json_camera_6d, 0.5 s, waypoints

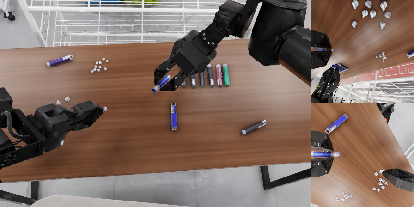R 14 -48 861, -53 48 70, -69 -72 -3, 13. L -132 17 811, 61 -23 76, 36 -77 -52, 2. Camera 901, 5 -34 -94
{"right": {"position": [0.014, -0.048, 0.861], "rotation": [-0.489, 0.496, -0.718, -0.693, -0.721, -0.027], "gripper": 0.013}, "left": {"position": [-0.132, 0.017, 0.811], "rotation": [-0.705, -0.594, 0.388, 0.364, -0.772, -0.522], "gripper": 0.002}}

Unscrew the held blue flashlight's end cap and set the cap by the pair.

{"right": {"position": [0.038, -0.067, 0.880], "rotation": [-0.359, 0.755, -0.549, -0.878, -0.473, -0.076], "gripper": 0.000}, "left": {"position": [-0.199, 0.033, 0.827], "rotation": [-0.596, -0.762, 0.252, 0.606, -0.633, -0.481], "gripper": 0.000}}
